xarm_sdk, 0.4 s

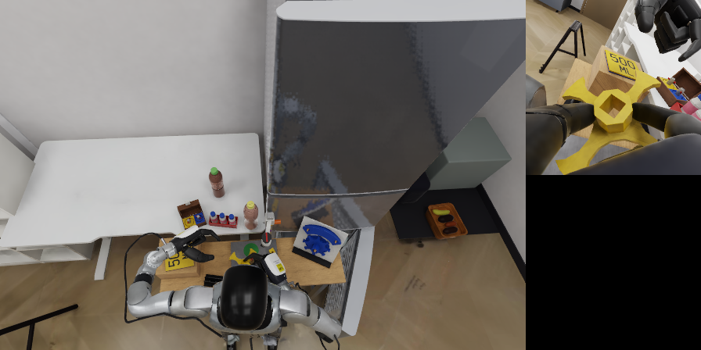R 176 19 85, 8 96 -28, 88 7 46, 34, tips -19 97 189, -19 145 197, -18 100 111, -38 101 108, -57 105 101. L 225 149 149, -23 -92 -32, 97 -21 -8, 61, tips 10 85 196, 11 161 200, 12 102 112, 31 108 109, 50 113 101. Camera -126 -32 1278, 53 0 -85, 4 -100 2
right.set_servo_cartesian([176.3, 19.5, 85.3, 121.5, -57.0, 148.3])
right.set_gripper_position(281)
right.move_thumb(-18.7, 97.3, 189.3)
right.move_index(-19.2, 144.9, 196.7)
right.move_middle(-18.3, 100.5, 110.9)
right.move_ring(-37.6, 101.5, 107.5)
right.move_little(-56.8, 105.3, 101.4)
left.set_servo_cartesian([224.7, 148.6, 149.3, -165.2, 70.8, 91.6])
left.set_gripper_position(507)
left.move_thumb(10.2, 84.7, 195.6)
left.move_index(10.9, 161.3, 199.5)
left.move_middle(12.3, 102.1, 112.1)
left.move_ring(31.4, 107.9, 109.2)
left.move_little(49.6, 113.3, 101.3)

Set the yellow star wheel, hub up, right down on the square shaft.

right.set_servo_cartesian([199.7, 11.0, 59.0, 152.1, -61.7, 114.2])
right.set_gripper_position(0)
right.move_thumb(-18.7, 97.2, 189.4)
right.move_index(-19.2, 144.8, 196.6)
right.move_middle(-18.3, 100.5, 111.0)
right.move_little(-56.8, 105.4, 101.3)
left.set_servo_cartesian([243.7, 182.8, 148.8, -188.5, 58.0, 81.3])
left.set_gripper_position(580)
left.move_thumb(10.2, 85.0, 195.6)
left.move_index(11.0, 161.1, 199.5)
left.move_little(49.6, 113.3, 101.2)
